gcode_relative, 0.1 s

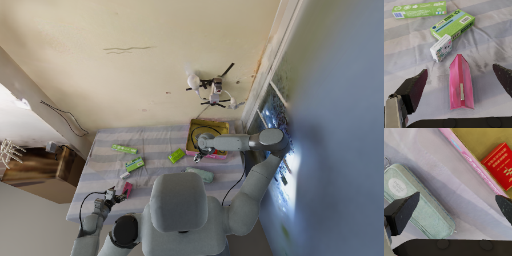R 434 -135 100, 10 -2 -100, 53 -84 6, 100. L 277 390 101, 74 -20 -65, -26 -97 -1, 82. Camera -108 -35 1357, 53 -3 -85, -8 -100 -1

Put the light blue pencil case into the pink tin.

T1 G91 G1 X-7.3 Y6.0 Z-1.1 A-0.2 B0.8 C3.6 S100.2
T2 G91 G1 X0.0 Y0.0 Z0.0 A0.0 B0.0 C0.0 S81.7
